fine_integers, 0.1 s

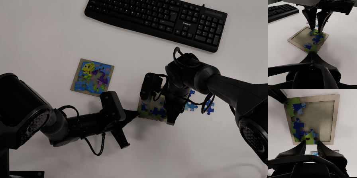R 252 -108 19, -7 -1 -100, 97 -23 -6, 30. L 219 4 15, 35 -77 -53, -91 -42 0, 0. Camera 7 -9 852, 33 2 -94, 3 -100 -1
25203,-10784,1901,-24356,-19272,914,3012,21893,438,1502,19923,-12741,11030,0

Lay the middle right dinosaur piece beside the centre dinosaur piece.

24908,-10886,1700,-24231,-19332,1054,2461,21802,622,1152,20171,-12821,10729,0
